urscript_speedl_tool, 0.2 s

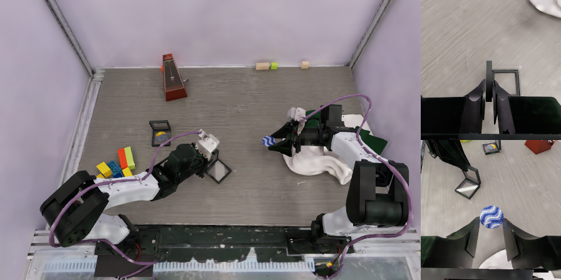R 183 820 467, -94 27 23, 24 1 97, 42. L -31 868 434, 60 44 67, 71 9 -70, 10. Camera 951, -3 87 50, 100 3 0

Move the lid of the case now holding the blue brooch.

speedl(in_tool([0.000, 0.000, 0.000, 0.00, 0.00, 0.00]), a=5) # right
rq_move(143) # right
speedl(in_tool([-0.008, 0.000, -0.001, 0.00, -0.01, 0.02]), a=5) # left
rq_move(242) # left
